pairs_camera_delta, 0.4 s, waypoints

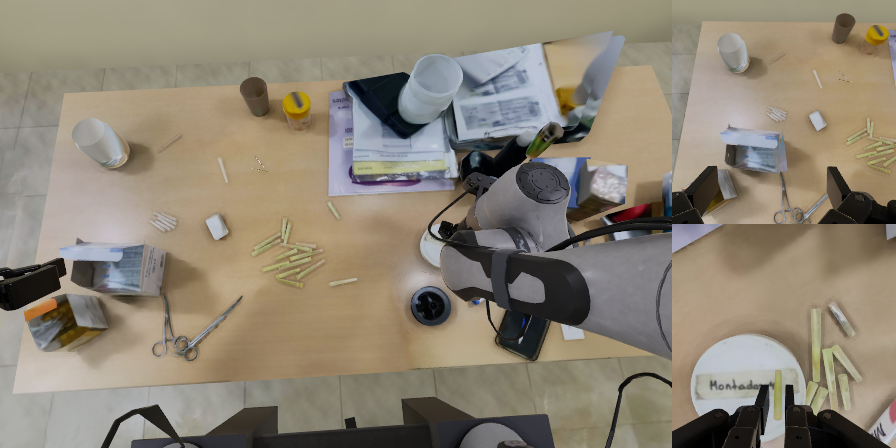R 272 53 825, 0 31 95, 92 38 -12, 17. L -380 54 458, -2 -20 98, 100 -6 1, 88. Camera 839, 0 -31 -95

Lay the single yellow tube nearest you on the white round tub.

R: position x=-10 y=-1 z=-21 rotation rx=-0.2 ry=+0.1 rz=+0.0 grip=+19
